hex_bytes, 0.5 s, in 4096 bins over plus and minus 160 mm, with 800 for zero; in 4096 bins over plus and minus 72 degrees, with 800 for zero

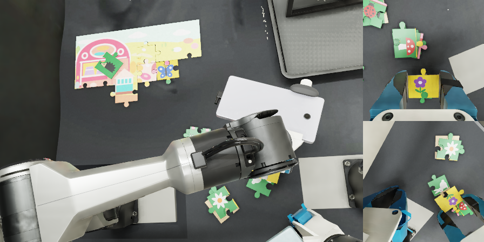R 119 657 -65, -16 98 7, -60 -15 78, 0. L 69 650 60, 13 99 8, 94 -10 -33, 51. Camera 703, -16 96 21, 99 16 0

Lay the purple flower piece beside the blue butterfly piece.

800800800800800800FFF7FA7FD7FB800800800A66
